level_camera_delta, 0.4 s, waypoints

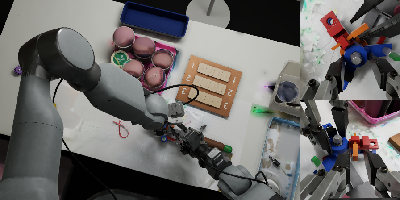R 82 1264 199, -55 53 65, 76 -1 65, 22. L 34 1276 199, 8 100 1, 17 0 -99, 35. Camera 1317, 0 97 22, 100 0 0

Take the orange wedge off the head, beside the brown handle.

R497501497500499500478 L500500500500500500465
